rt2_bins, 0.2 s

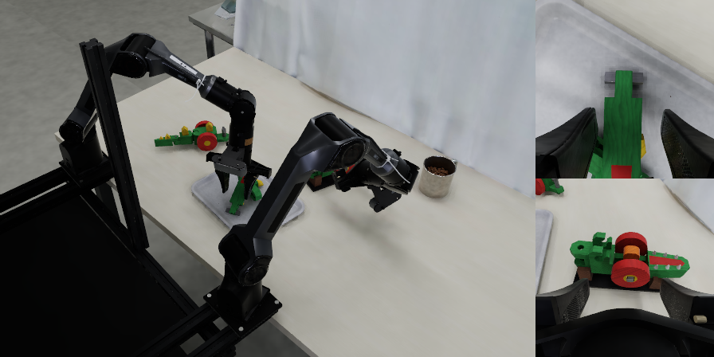R 430 -230 76, 28 78 -56, 96 -27 11, 83. L 193 -63 54, -23 -8 -97, -39 92 1, 52. Camera -424 -796 967, 52 52 -68, 71 -70 0

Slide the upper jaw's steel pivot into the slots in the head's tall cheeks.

0 128 128 128 128 128 128 41 126 127 121 128 128 128 122
